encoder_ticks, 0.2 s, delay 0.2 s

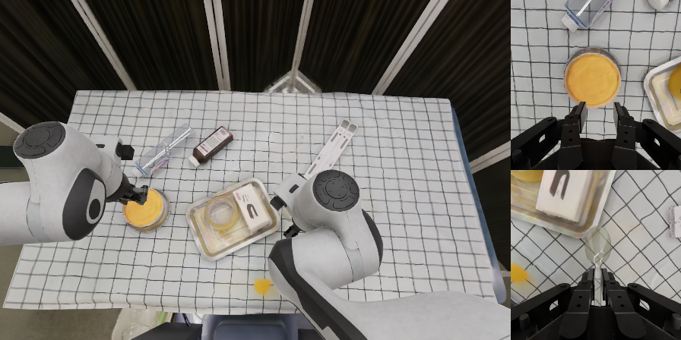R joints 25 -8 -5 -158 -2 151 -71, 375 -116 138, 3 0 -100, 73 -68 2, 8. L joints -6 -11 15 -152 5 141 -41, 410 314 175, 0 0 -100, 3 -100 0, 34. Camera 235 3 863, 37 0 -93, 4 -100 1
2329,1951,1991,254,2023,3766,1246,8,1982,1924,2224,318,2100,3656,1579,34

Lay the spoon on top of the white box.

2358,2062,2026,369,2049,3743,1372,0,1982,1926,2224,319,2100,3656,1579,34
